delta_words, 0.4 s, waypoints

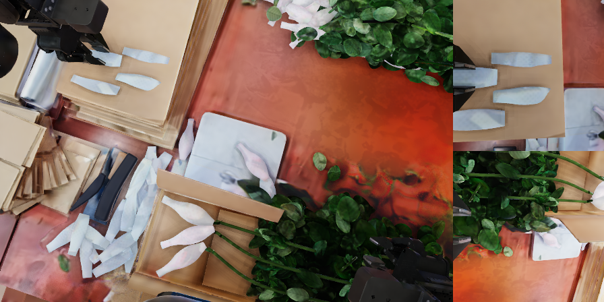R 230 789 6, -26 87 42, 30 -34 89, 24. L -235 879 361, 41 91 -11, -27 1 -96, 18. Camera 1002, 0 98 20, 100 0 0

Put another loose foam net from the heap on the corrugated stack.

R right 1 tipaway 0 close 1 L right 2 down 7 away 2 tipaway 0 open 18
